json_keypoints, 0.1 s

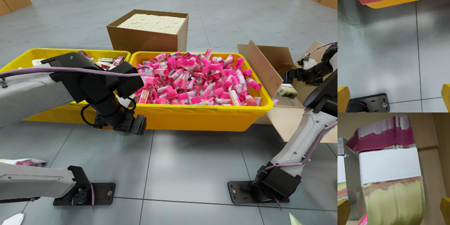R 469 -645 129, 49 -10 -86, -19 -98 1, 94. L 162 158 183, 17 -3 -99, -18 -98 0, 94. Camera -87 13 566, 64 -1 -77, -1 -100 0
{"right": {"points": [410.2, -632.0, 233.2, 480.2, -588.8, 128.9, 458.3, -700.5, 130.0]}, "left": {"points": [142.4, 161.4, 301.5, 152.2, 101.7, 183.3, 172.3, 213.4, 183.0]}}

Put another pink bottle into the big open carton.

{"right": {"points": [393.8, -608.5, 296.8, 472.5, -572.8, 195.9, 440.0, -682.1, 196.3]}, "left": {"points": [142.4, 161.5, 301.6, 152.3, 101.5, 183.5, 172.6, 213.8, 183.3]}}
